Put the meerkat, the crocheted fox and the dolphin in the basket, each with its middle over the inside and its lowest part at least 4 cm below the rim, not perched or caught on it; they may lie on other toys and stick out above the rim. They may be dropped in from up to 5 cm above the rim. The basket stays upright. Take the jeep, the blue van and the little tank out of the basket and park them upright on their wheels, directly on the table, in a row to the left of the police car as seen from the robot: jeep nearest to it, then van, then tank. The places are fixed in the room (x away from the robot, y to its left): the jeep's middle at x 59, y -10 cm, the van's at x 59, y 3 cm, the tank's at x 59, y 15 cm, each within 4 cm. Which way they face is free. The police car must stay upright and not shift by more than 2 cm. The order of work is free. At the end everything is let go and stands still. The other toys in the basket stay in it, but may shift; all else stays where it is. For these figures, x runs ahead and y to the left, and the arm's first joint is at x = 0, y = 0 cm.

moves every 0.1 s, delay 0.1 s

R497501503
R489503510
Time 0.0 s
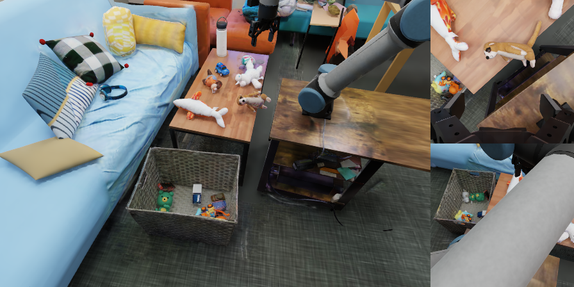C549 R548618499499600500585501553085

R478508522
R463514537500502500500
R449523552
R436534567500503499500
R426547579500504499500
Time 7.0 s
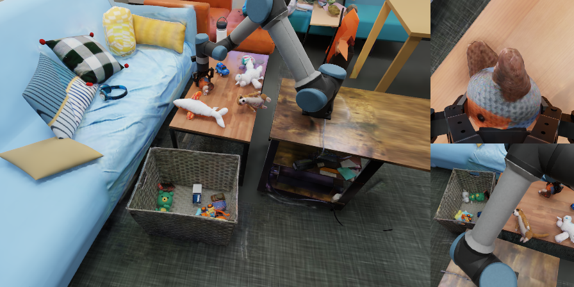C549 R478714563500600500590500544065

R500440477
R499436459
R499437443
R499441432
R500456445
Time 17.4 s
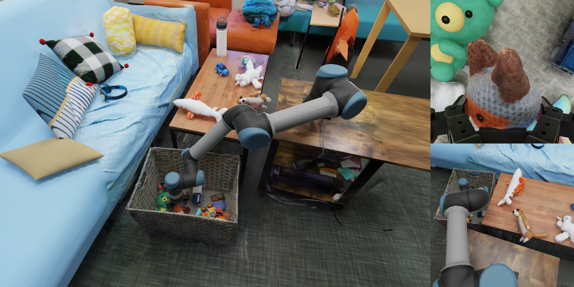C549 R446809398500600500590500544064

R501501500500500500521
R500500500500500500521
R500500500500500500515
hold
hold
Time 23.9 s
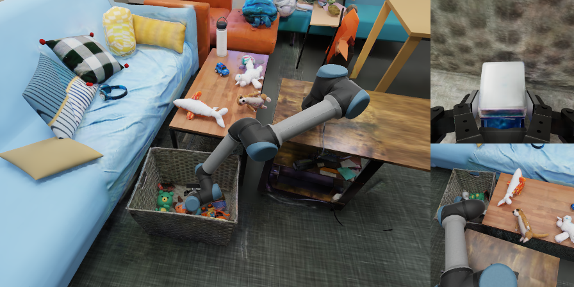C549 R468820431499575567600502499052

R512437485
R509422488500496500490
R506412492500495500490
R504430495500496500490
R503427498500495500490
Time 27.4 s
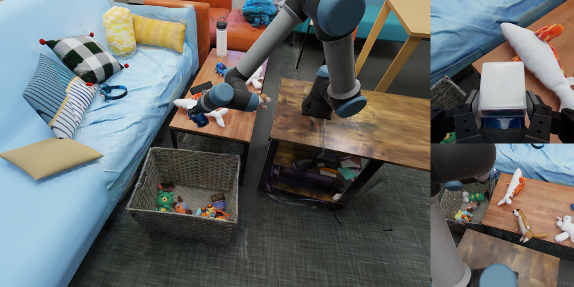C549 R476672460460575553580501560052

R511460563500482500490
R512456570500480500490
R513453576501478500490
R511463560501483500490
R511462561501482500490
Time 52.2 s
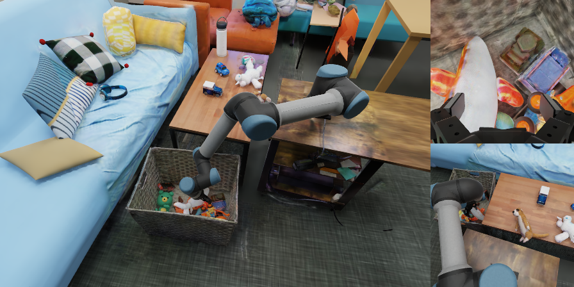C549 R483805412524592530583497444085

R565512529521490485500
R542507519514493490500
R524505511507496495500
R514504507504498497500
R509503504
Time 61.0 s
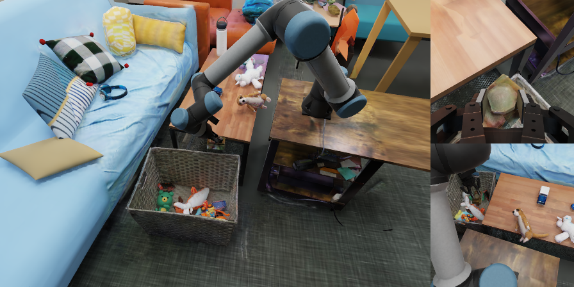C549 R500699438551578535560496420034

R495475511499510501490
R497486506499505500490
R498492502
R499495501
R499496500
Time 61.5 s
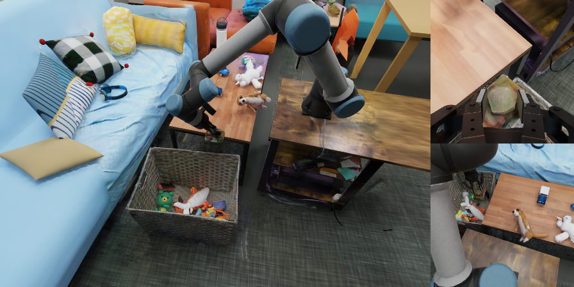C549 R499693441554578530554496416034

R499497500
R500498500
hold
hold
hold
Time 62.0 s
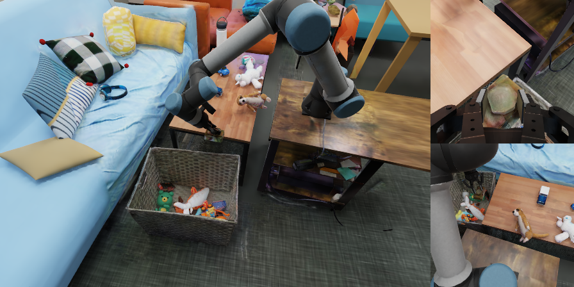C549 R499692441554579530554495416034

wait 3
R484505525500501500490
R453515586499504499490
R430525650499506498490
R437523639499506498490
R454519610499505498490
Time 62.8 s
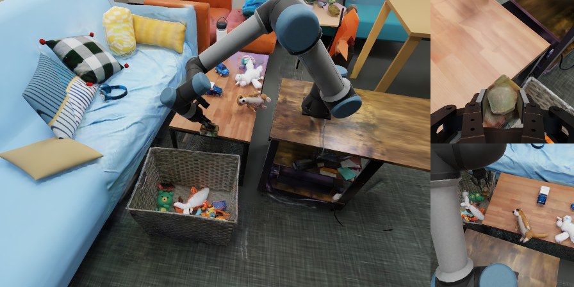C549 R487695462555579528551495414034

R467517599499504498490
R480512566
R487509546
R493506527
R497504514
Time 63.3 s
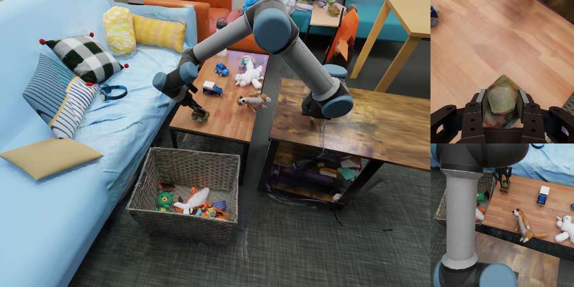C549 R479699485557578525548493412034

R499503506
hold
R501501496
R501500494
R501499494
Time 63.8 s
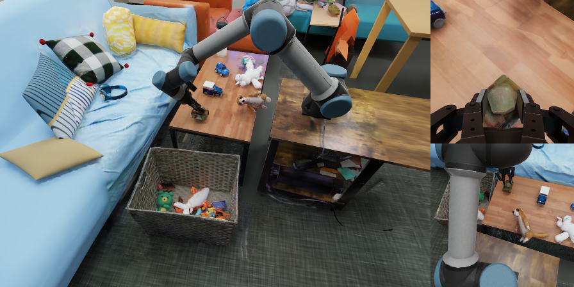C549 R479700488558578525548493412034

R501499495
R501499496
R501499497
hold
hold
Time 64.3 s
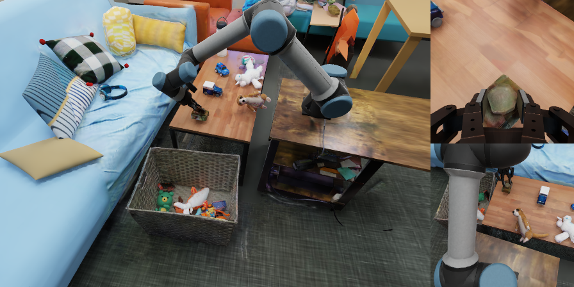C549 R479700486558578525548493412034

R499498501
R499498501
R499499502
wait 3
R499505501
R499510501
R499515501
R499520501
R500519501
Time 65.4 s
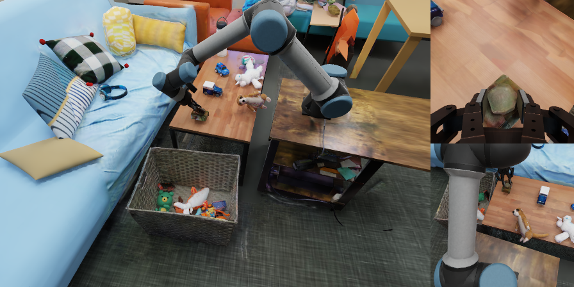C549 R479701486557578525548493412034

R501518501
R501514501
R502512500
R502509500500500500522
R502507500500500499522
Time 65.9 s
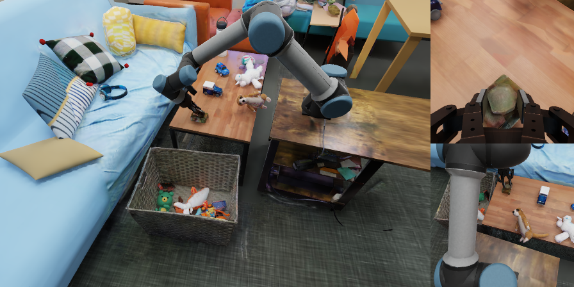C549 R478704487557578525548493412034

R503506500500500499522
R503506500500500499522
R502505500500500499516
R502504500
R501502500
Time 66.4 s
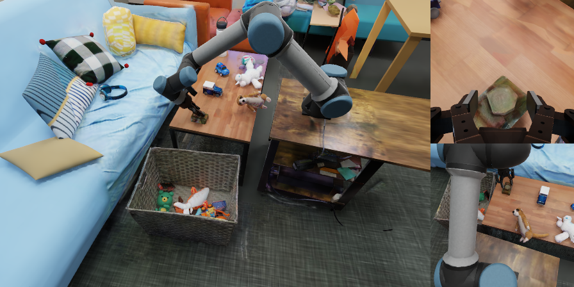C549 R478706487557578525548493412056

hold
hold
hold
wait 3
R499485501499501504517
R498470502498501507517
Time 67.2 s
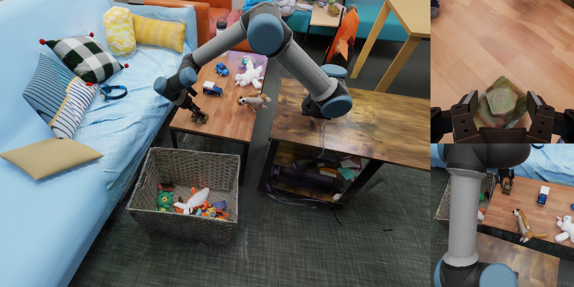C549 R479706487557578525548493412056

R498460502497502509529
R497455502497502510529
R498464501497502508515
R498475501498501506512
R498485500499501504500
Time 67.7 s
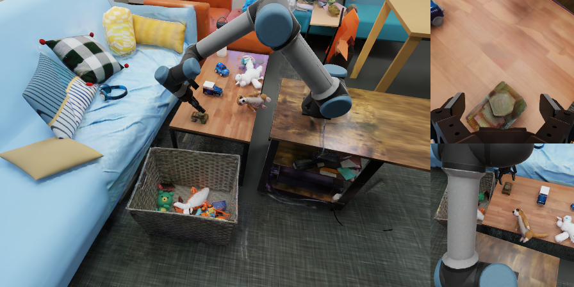C549 R478697487552583522547494412084

R499491500
R499494500
R499496500
R499497500
R499498500
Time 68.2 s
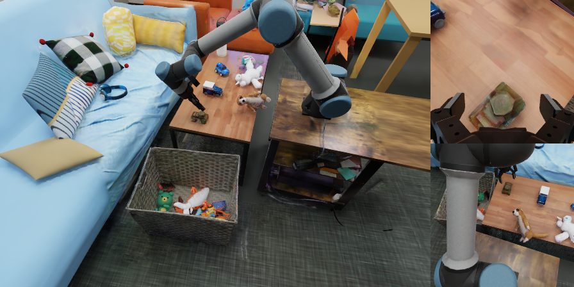C549 R478694487550584521546495411085

hold
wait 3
R502500502
R507497509498501501500
R517493519496502503500
R529488531493503506500
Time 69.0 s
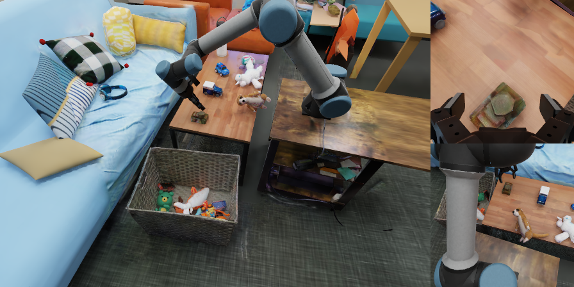C549 R479693489549585520546495411085

R542483541491504509500
R556480548490505512500
R569478552489506515500
R581478551489506517500
R591480547490506519500
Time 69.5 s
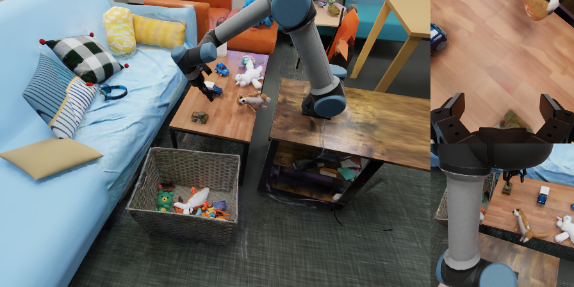C549 R491688501542590511543491410085

R599483540491506520500
R602487531493505521500
R602492520495505522500
R599496510497504521500
R592501501499503520500
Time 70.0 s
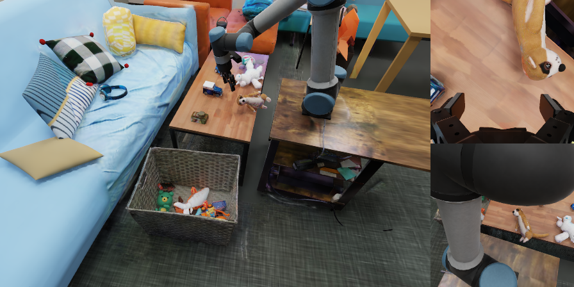C549 R520683513522597500539491408085

R582504494500503518500
R569506490501502516500
R555507488502501513500
R540506490502501510500
R525505493501500506500
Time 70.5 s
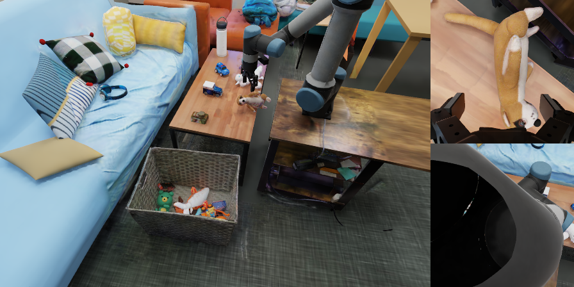C549 R545684512503600499537498407085

R514503495501500503500
R507502497
R504501498
R502501499
hold
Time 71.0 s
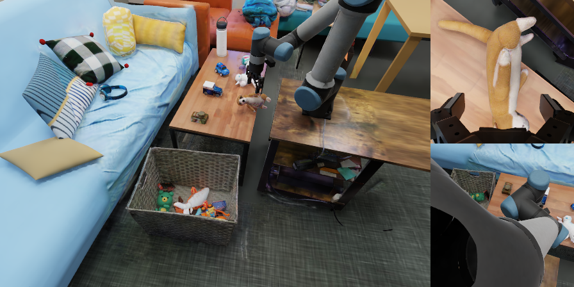C549 R548685511500600500537500407085

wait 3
R500506500
R500512500
R500517500
R500521500
R500523500
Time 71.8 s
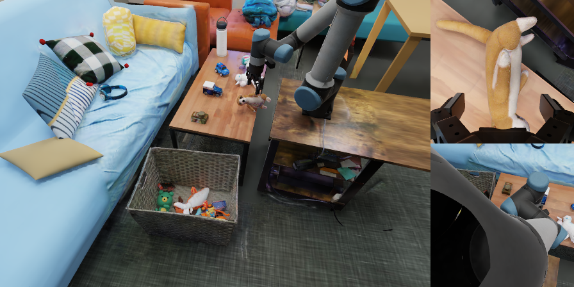C549 R548687511500600500537500407085

R500524500
R500524500
R500524500
R500524500
R500525500
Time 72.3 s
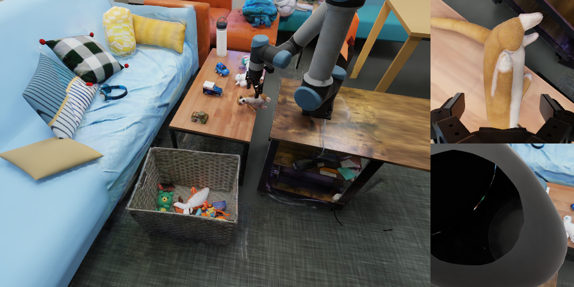C549 R548694511500600500537500407085

R501525499
R501525499
R501525499
R500525500
R500521500
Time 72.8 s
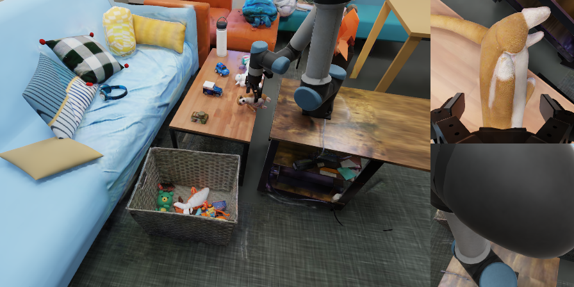C549 R548702511500600500537500407085

R500518500
R500513500500500500460
R500508500500500500460
R500505500500500500460
R501503500
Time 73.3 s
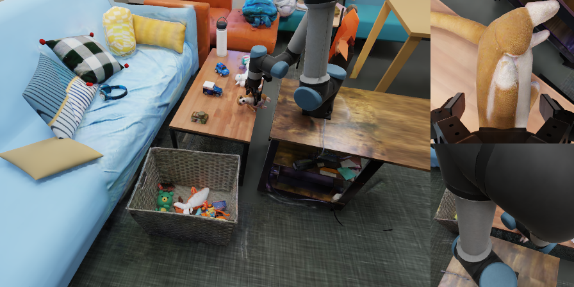C549 R548706511500600500537500407077

R501502499499500500460
R501501499499500500460
R501501499499500500460
R501501499499500500460
R501501499500500500460
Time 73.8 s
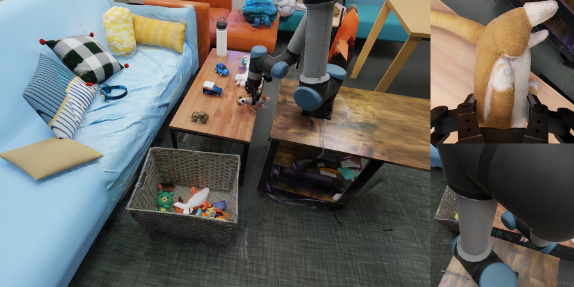C549 R548706511500600500537500407046

hold
hold
hold
hold
hold
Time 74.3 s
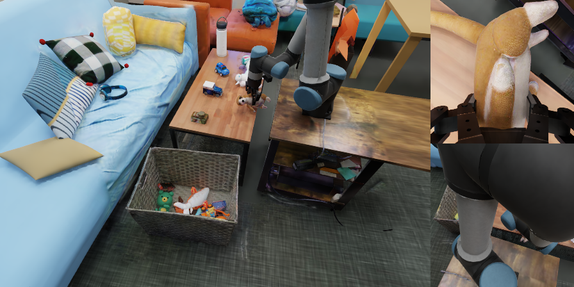C549 R548706511499600501537501407046

hold
R500486499
R500471498
R495452488499498499490
R489437477499496500490
R480434460500493500490
R473436445500490500490
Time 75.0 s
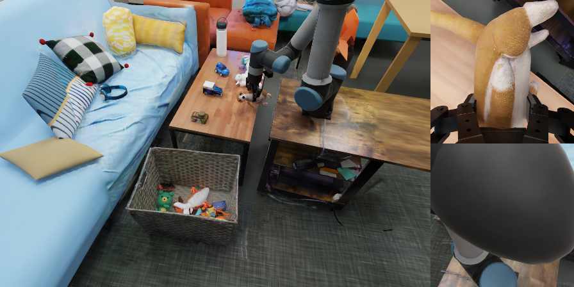C549 R548697509500600500539500408046

R477452452500492500490
R474455445500490500490
R472456441500489500490
R469454434500488500490
R475463446500490500490
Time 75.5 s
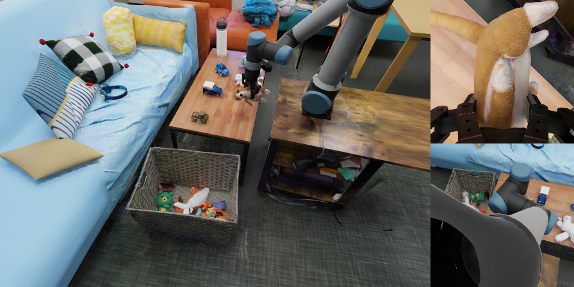C549 R539680491501600500549499413046

R473461443500490501490
R472459439500489501490
R468455433500488501490
R474463445500490501490
R472460442500490500490
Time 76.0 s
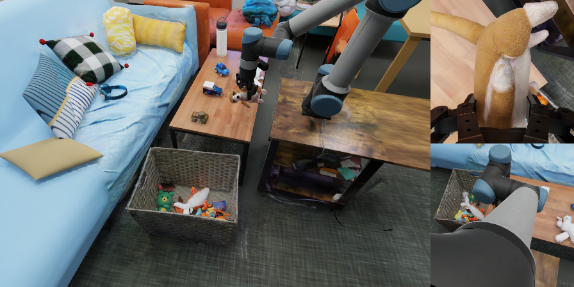C549 R531669473500600500558500419046

R471459439500489500490
R468455432500488500490
R475464445500490500490
R473462441500490500490
R473461440500490500490
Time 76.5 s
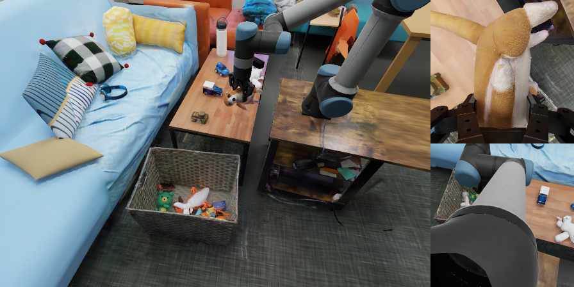C549 R524658458500600500566500425046

R470457435500489500490
R473461440500489500490
R476465447500490500490
R483475462500493500490
R490484475500496500490
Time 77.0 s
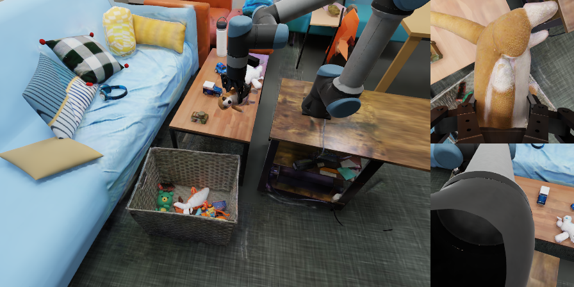C549 R516647439500600500574500433046

R494491486
R497495492
R499497496
R499498497
R500498498
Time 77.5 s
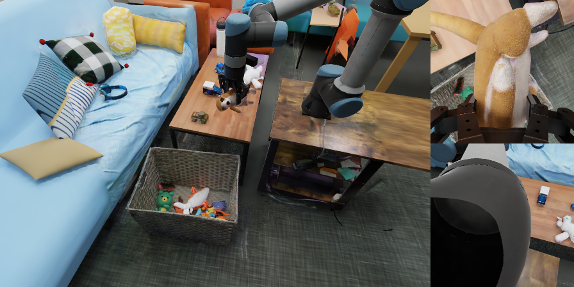C549 R514644436500600500575500434046

hold
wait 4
R497501500
R489502499
R477505497
R461508495
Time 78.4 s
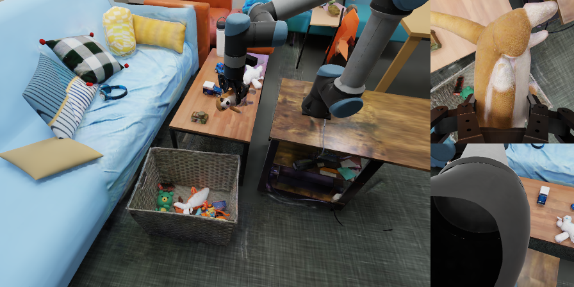C549 R513644436500600500575500434046

R445513492
R429520489500499500490
R414529486
R402540483
R393553480500498500490
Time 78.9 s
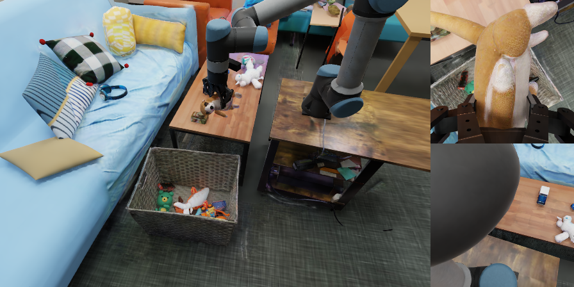C549 R494650432501600500576500435046

R386567477
R412557481
R410569480
R410582478500498501490
R429569482
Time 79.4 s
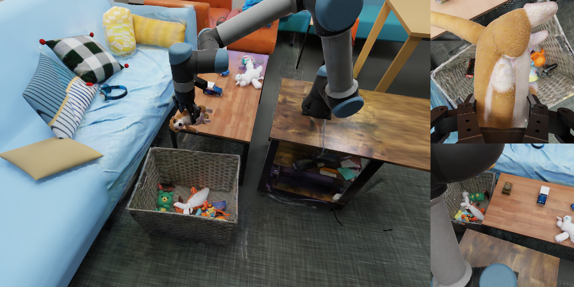C549 R464667426501600500577500436046

R425585479
R424601477
R440584481
R439602479500499500490
R442617478
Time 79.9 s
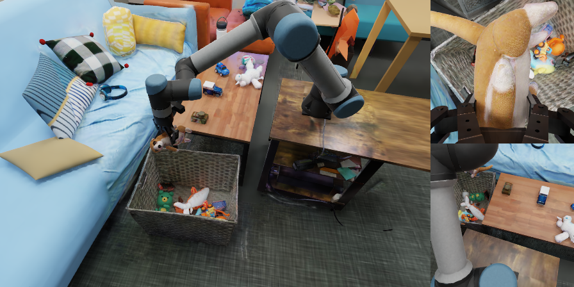C549 R444690420500600500577500437046

R456596482
R458612481500498500490
R464623480
R474600484
R479612483
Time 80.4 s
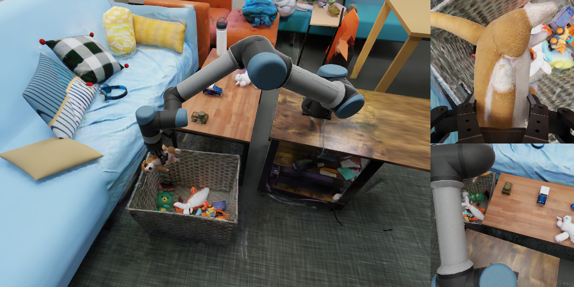C549 R429726414500600500578500438046

R485619483
R491629483500499500490
R496603487
R502603488
R507598490500499500490
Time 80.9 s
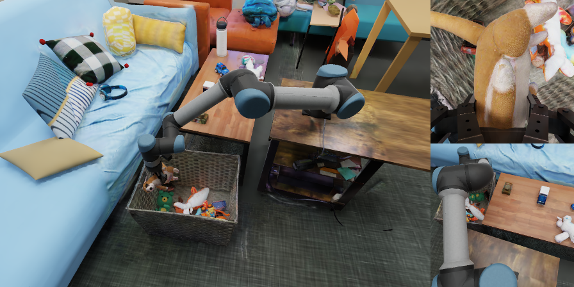C549 R425759409500600500579500439046

R511596491
R513589492
R513575494
R511556495
R508537497
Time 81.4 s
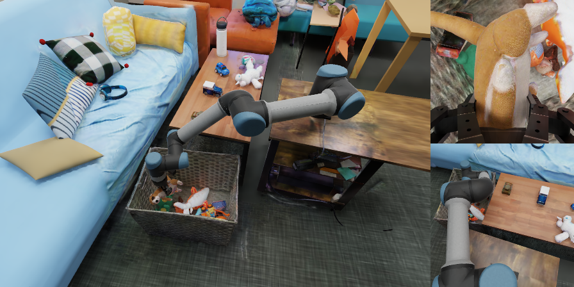C549 R428784407500600500579500439046

R505522498
R503512499
R502507500
R502504500
R501503500
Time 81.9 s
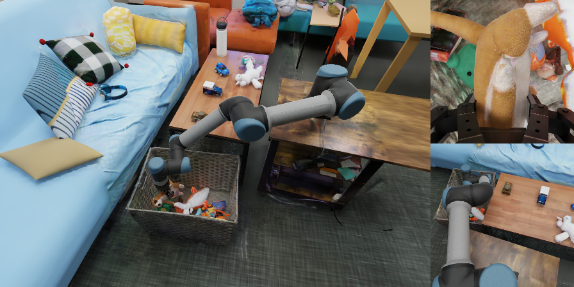C549 R429789406500600500579500439046

R501502500
R501502500
hold
hold
hold
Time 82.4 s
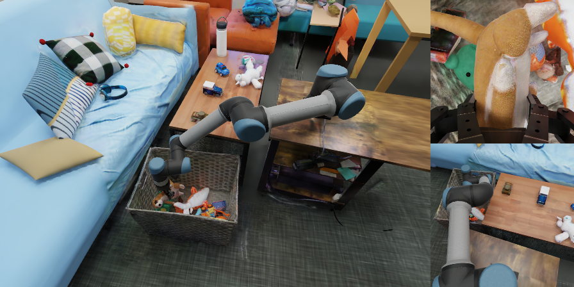C549 R429790406500600500579500439046

hold
hold
R500499500500499500539
R500499500500499500539
R500499500500499500539
R500499500500499500539
